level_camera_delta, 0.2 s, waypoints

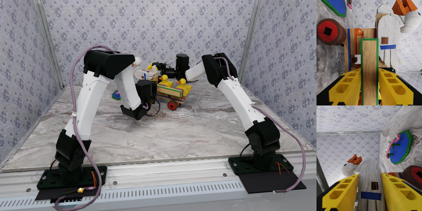R -46 373 996, -100 1 6, 0 100 -3, 47. L -30 404 881, 15 0 99, 0 -100 0, 31. Camera 510, 0 50 87, 100 0 0

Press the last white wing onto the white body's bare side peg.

R499491499504500501456 L500500500500500500469
